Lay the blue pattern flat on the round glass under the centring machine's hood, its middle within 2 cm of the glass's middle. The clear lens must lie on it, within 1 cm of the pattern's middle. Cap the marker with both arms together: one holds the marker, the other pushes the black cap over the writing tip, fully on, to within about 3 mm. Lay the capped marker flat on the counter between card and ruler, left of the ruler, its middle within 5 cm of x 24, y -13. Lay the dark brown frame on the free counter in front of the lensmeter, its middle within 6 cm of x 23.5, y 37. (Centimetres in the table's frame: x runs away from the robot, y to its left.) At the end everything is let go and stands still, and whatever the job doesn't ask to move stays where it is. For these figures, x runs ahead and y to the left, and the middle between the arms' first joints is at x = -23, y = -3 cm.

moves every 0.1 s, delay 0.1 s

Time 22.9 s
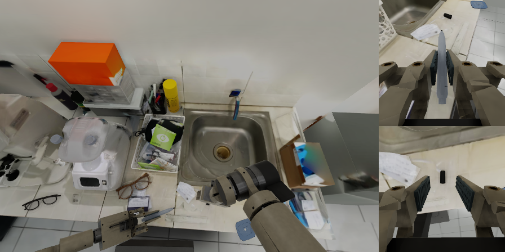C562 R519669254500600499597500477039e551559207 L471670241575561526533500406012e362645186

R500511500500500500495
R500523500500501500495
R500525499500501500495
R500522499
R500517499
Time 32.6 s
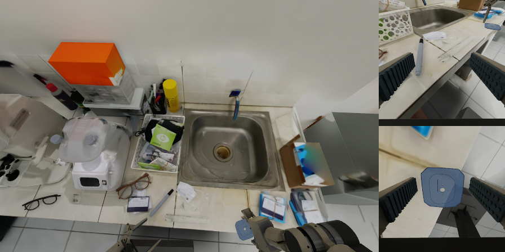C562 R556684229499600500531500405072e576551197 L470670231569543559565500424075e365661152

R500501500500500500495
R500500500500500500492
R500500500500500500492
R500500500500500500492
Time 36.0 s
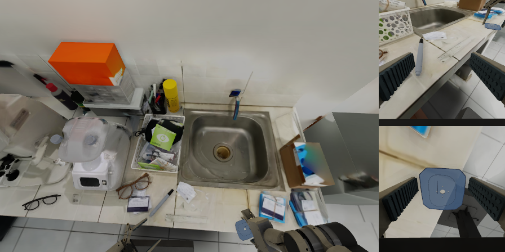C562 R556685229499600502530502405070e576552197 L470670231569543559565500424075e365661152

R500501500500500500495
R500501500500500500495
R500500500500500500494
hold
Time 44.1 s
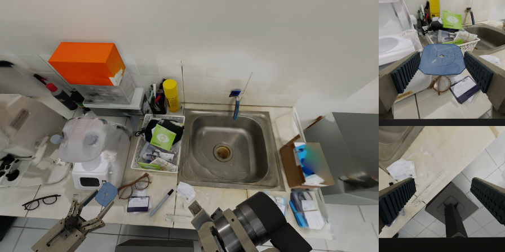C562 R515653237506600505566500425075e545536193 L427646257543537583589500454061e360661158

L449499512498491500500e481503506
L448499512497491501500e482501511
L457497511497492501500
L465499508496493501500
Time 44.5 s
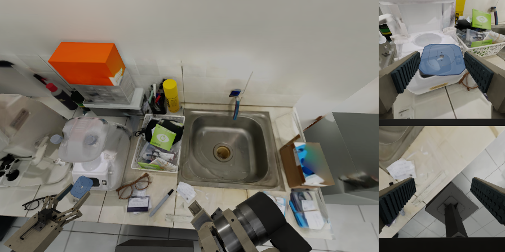C562 R515653237506600505566500425075e545536193 L405646262531540587594500467061e354662160

L482498504498497501500
L497498501
L500500500
hold
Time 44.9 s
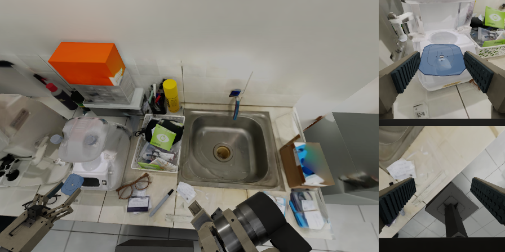C562 R515653237506600505566500425075e545536193 L399645264527542587596500471061e354661162

hold
L504501512
L508501523
L509500526
L510500527
L510500527e492489526
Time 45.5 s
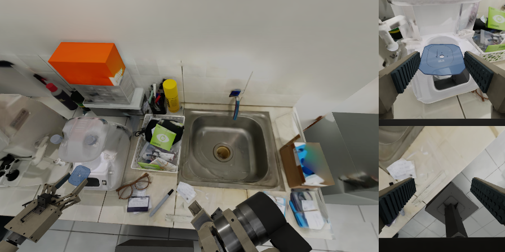C562 R515653237506600505566500425075e545536193 L402646273527542587596500471061e355659168

L510500527e489488528
L507502525
L506503522
L504505514
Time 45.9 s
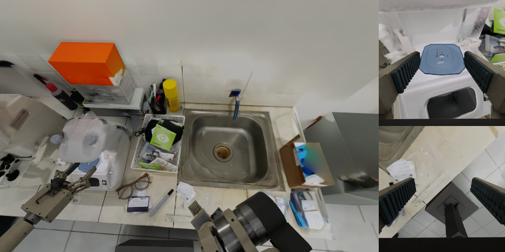C562 R515653237506600505566500425075e545536193 L406647284527542587596500471061e353654177

L502506508e490497508
L501505503e490498507
hold
hold
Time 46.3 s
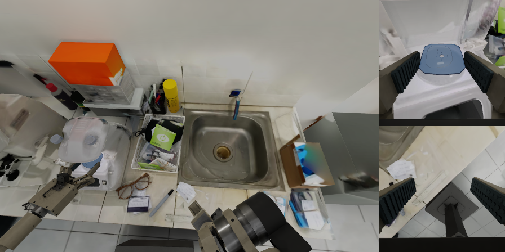C562 R515653237506600505566500425075e545536193 L407649287527542587596500471061e351653180

hold
L500499500500500499514
L500498500500500499512
L499496497500500500509
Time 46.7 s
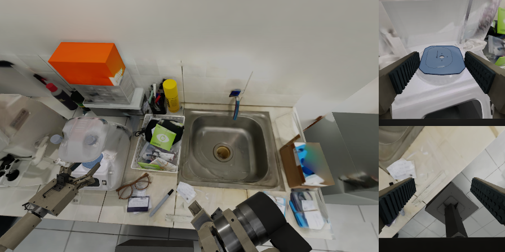C562 R515653237506600505566500425075e545536193 L407649287527542587596499471067e351653179

L498493494
L498494485500499500500
L498495477500498500500e500506492
L500496467500497500500e503508486
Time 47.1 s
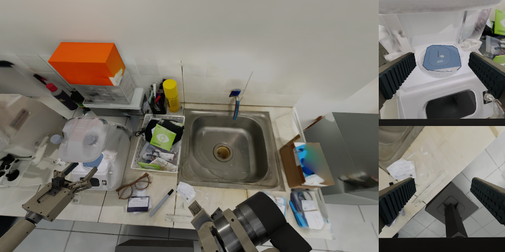C562 R515653237506600505566500425075e545536193 L406646282525542587596500472073e351654177

L500497461500497500500
L508500460
L514502461500501500500
L515504468500502500500
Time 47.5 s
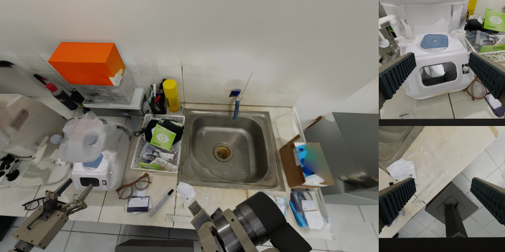C562 R515653237506600505566500425075e545536193 L408646266523542588597500475073e354658170

L516505475500503499500e513507476
L509503487e511504484
L502501497
hold
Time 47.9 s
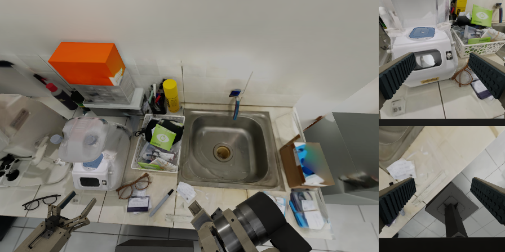C562 R515653237506600505566500425075e545536193 L412647258525542587596499472073e357661162

hold
hold
hold
hold
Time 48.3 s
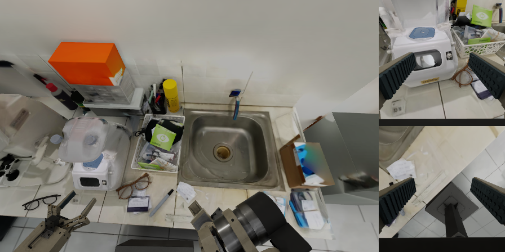C562 R515653237506600505566500425075e545536193 L412647258525542587596499472073e357660162

hold
hold
hold
hold
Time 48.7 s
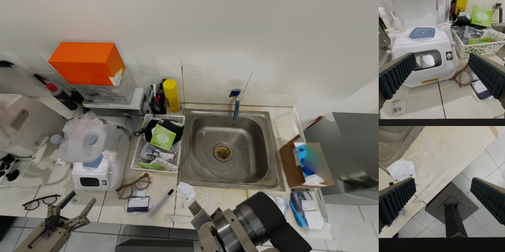C562 R515653237506600505566500425075e545536193 L412647258525542587596499472073e357660162

hold
hold
hold
hold
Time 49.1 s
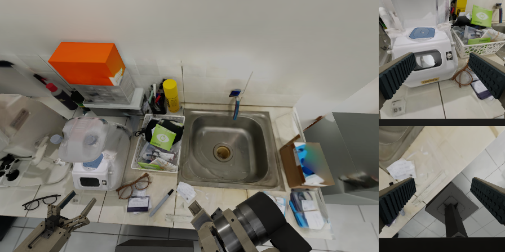C562 R515653237506600505566500425075e545536193 L412647258525542587596499472073e357660162

done
